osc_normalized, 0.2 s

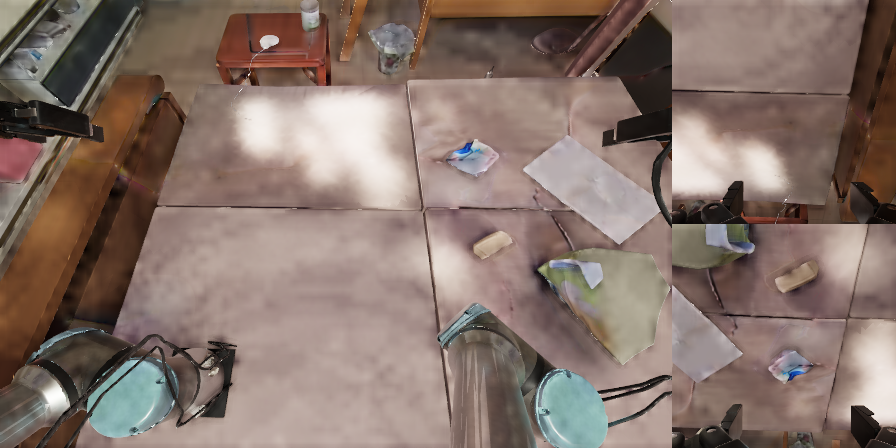R 373 -423 448, 50 -3 -86, -2 100 -4, 88. L 368 427 447, 50 -2 -87, -1 100 -3, 87. Camera 80 12 756, 43 2 -90, 2 -100 -1

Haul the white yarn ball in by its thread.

[0.000, 0.000, 0.000, 0.000, 0.000, 0.000, -1.00, 0.084, -0.016, 0.013, 0.000, 0.000, 0.000, -0.99]
